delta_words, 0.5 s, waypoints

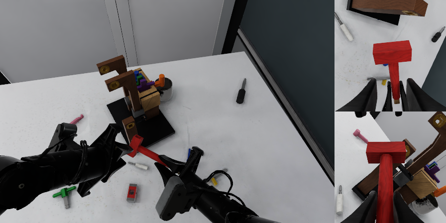R -13 483 191, -67 24 70, 42 -66 63, 15. L -100 431 187, 48 73 49, 48 -68 55, 31. Camera 646, 0 81 58, 100 0 0

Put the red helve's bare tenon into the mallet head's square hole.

R left 1 up 4 tipleft 1 close 15 L right 28 down 15 away 10 tipnear 5 ccw 1 tipright 3 open 1
